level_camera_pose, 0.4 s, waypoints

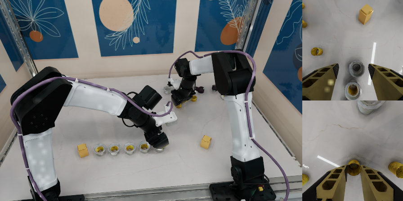R 136 654 768, -15 96 22, 83 0 55, 26. L 39 608 520, 53 83 18, 28 3 -96, 68. Camera 676, 0 64 77, 100 0 0
R534663442485596522583500555026 L510652380553583518528503404068

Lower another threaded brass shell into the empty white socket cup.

R533652441483594528582498557022 L506647398551581529547502412068
